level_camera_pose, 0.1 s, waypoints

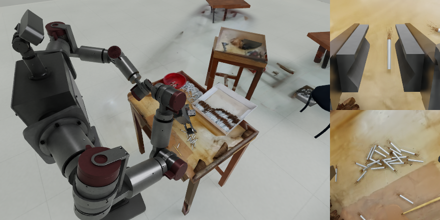R 144 717 582, 47 84 27, 10 25 -96, 82. L 112 874 755, 55 83 7, 13 0 -99, 21. Camera 917, 0 73 69, 100 0 0
R536679395547584527510525404082 L528718439555583507513500401021

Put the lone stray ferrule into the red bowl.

R536679396547584527510525404083 L527723437554584507513500401023
